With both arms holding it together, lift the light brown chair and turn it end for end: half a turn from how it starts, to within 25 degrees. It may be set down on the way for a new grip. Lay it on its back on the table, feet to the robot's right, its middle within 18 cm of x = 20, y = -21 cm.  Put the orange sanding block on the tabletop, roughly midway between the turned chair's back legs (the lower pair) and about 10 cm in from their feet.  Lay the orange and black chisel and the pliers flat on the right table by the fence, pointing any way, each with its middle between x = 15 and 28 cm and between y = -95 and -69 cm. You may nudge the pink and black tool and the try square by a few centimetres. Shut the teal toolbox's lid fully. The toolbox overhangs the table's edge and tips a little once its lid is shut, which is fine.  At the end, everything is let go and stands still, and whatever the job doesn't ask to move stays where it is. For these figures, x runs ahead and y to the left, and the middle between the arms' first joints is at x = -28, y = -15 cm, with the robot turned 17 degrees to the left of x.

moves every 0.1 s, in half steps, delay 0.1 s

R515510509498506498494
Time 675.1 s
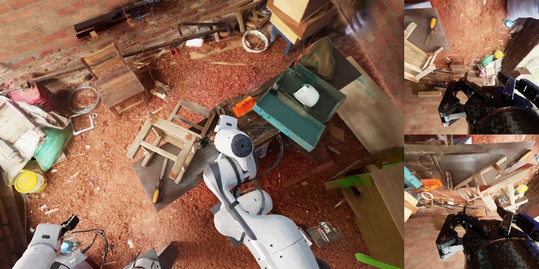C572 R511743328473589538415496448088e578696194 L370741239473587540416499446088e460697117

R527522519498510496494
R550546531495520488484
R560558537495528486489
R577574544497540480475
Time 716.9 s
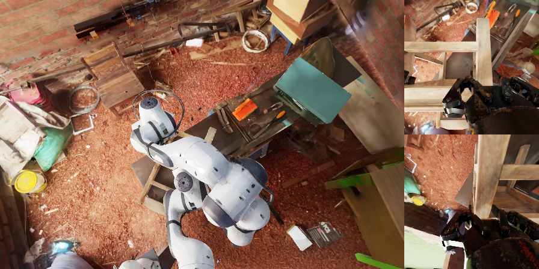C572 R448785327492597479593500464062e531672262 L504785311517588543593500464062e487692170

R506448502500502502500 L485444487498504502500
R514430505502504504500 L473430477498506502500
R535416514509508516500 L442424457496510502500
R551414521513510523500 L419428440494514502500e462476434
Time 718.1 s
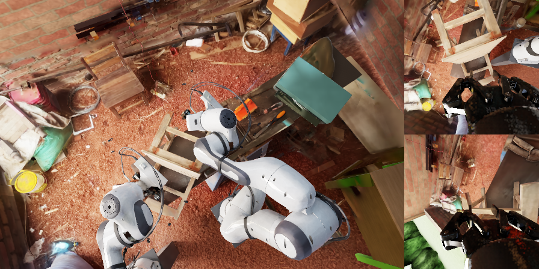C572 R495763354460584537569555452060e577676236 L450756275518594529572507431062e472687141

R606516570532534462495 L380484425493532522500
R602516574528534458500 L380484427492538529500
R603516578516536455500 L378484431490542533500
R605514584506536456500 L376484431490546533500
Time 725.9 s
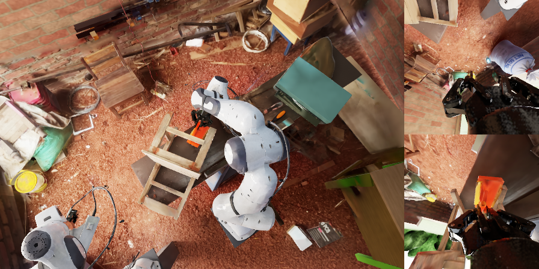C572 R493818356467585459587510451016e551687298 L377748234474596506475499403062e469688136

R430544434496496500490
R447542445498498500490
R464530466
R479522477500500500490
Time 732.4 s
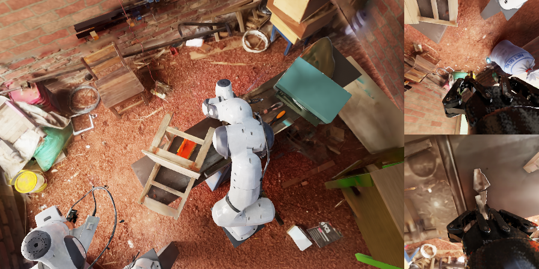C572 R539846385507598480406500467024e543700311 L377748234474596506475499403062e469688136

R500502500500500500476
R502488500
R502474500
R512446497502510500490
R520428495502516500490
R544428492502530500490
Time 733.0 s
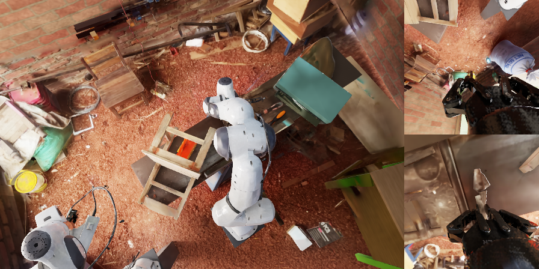C572 R542837385506598481404500473024e545696307 L377748234474596506475499403062e469688136

R558436491504544500490
R560456491504540500490
R547468489504534502490
R530482492502528502490
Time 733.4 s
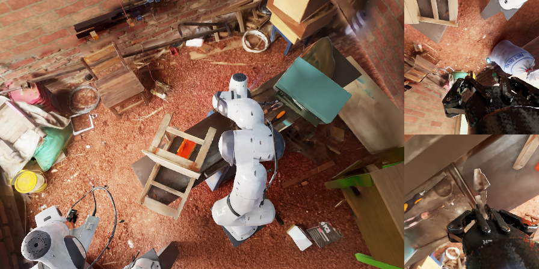C572 R555828383500598483400501506024e548690301 L377748234474596506475499403062e469688136

R524486497502520500490
R512490499500510500490
R500494500
R496494500
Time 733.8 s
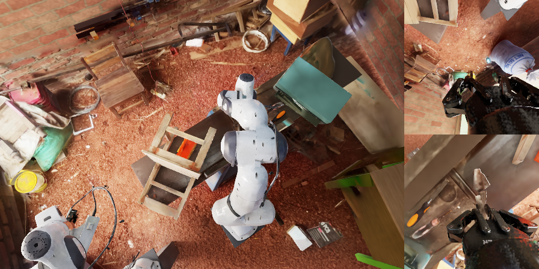C572 R557827383499598483401501513024e549689300 L377748234474596506475499403062e469688136

R498494502
R498494500
R498496500
hold
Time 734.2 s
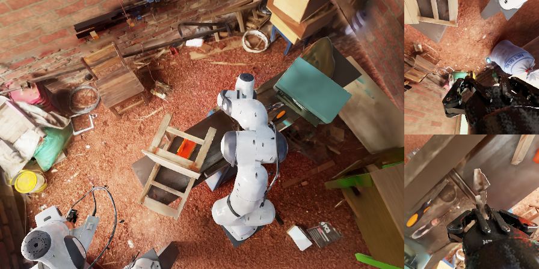C572 R557826383498598483401500513024e549689300 L377748234474596506475499403062e469688136

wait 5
R514496497502510500490
R530492494502520500490
R556492491502532500490
R567496488500540502490
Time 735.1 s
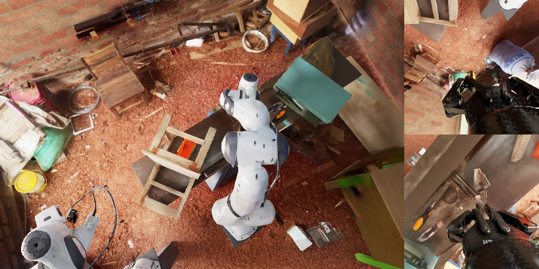C572 R565825382495599484405500531024e552688299 L377748234474596506475499403062e469688136

R575510486500548502490
R573520486500554502490
R569532486498556502490
R567538486498556504490
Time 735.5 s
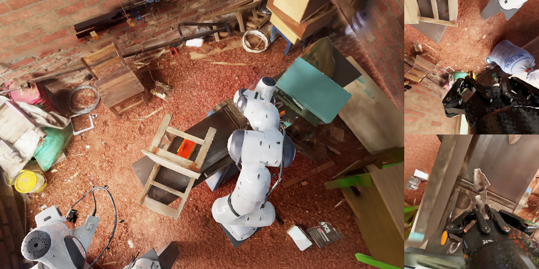C572 R579828379488598487423499563024e556689300 L377748234474596506475499403062e469688136

R562550491498550502490
R554560493498544502490
R530566496496528502490
R518560501498516500490
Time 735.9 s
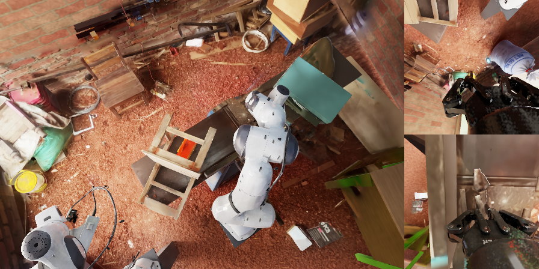C572 R591840376482598489446500584024e561695305 L377748234474596506475499403062e469688136

R506538504500508500490
R500524504
R500508502500500500514
R502506502500500500511
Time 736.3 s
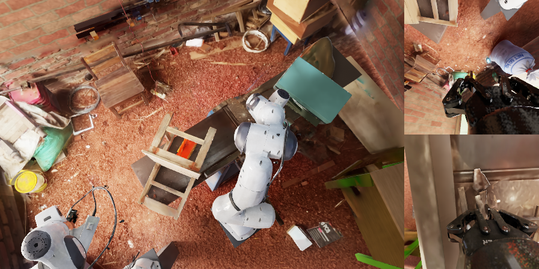C572 R592845377482598489449500586027e562699308 L377748234474596506475499403062e469688136

R500504500500500500511
R500504500
R500504500
R500504500
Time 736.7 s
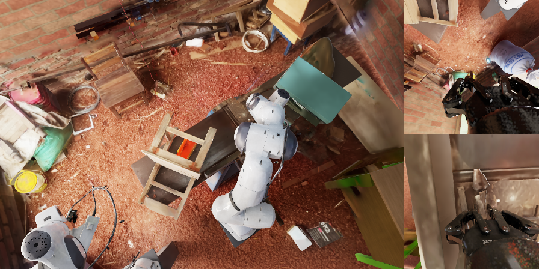C572 R591845377482598489449500586035e562699308 L377748234474596506475499403062e469688136

R500504500
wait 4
R502486500
R504472502
R506450502
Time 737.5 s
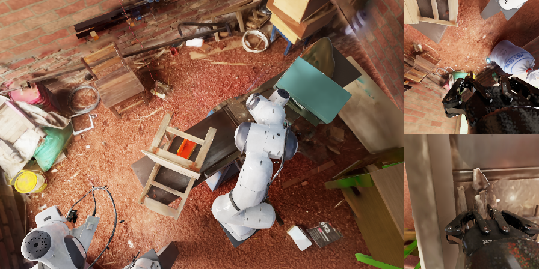C572 R592843378482598490449500586035e562698307 L377748234474596506475499403062e469688136

R508440500
R506436500
R504438498
R502432498500500500508
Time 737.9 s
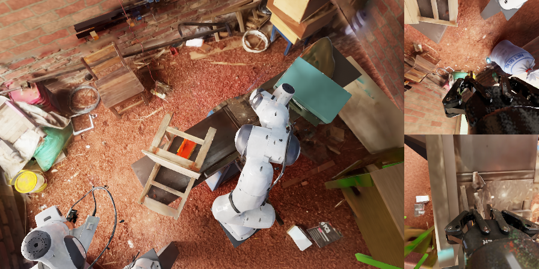C572 R594830379482598490449500586035e561692302 L377748234474596506475499403062e469688136

R502426498500500500508
R502414496498500500515
R500410496498500500509
R500422498500500500512
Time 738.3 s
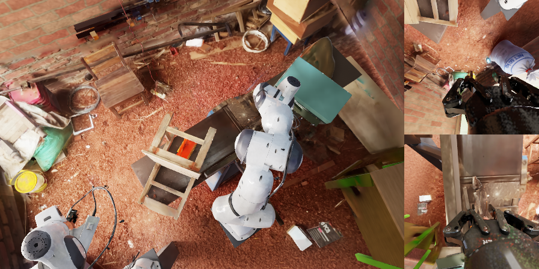C572 R594813379482598490449499586052e560686295 L377748234474596506475499403062e469688136

R500438496500500500506
R500466496498500500506
R498476498
R498490498
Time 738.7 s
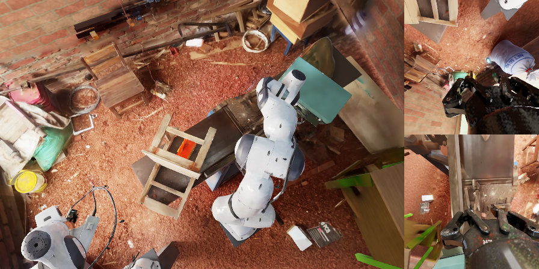C572 R594803379482598490449500586059e559682290 L377748234474596506475499403062e469688136

R498496498
hold
hold
hold
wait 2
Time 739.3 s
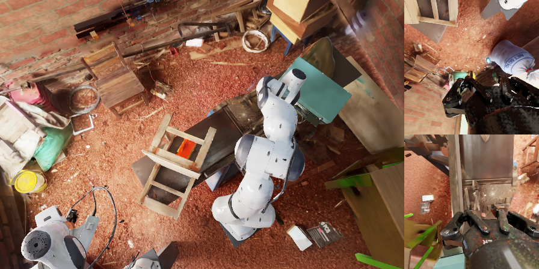C572 R594803379482598490449500586059e559682290 L377748234474596506475499403062e469688136

hold
hold
hold
hold
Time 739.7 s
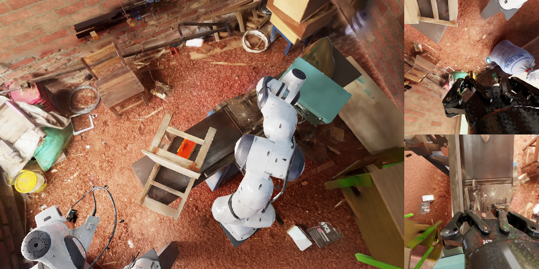C572 R594803379482598489449500586059e559682290 L377748234474596506475499403062e469688136

hold
hold
hold
hold
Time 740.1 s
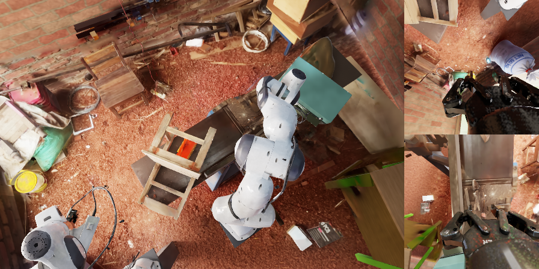C572 R594803379482598490449500586059e559682290 L377748234474596506475499403062e469688136

hold
hold
hold
hold
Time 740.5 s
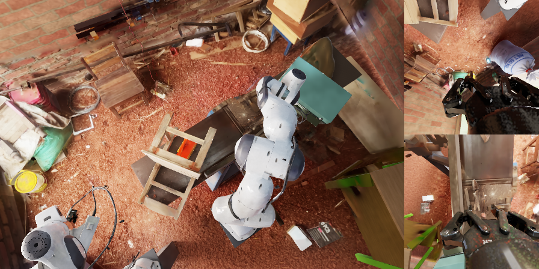C572 R594803379482598490449500586059e559682290 L377748234474596506475499403062e469688136

done
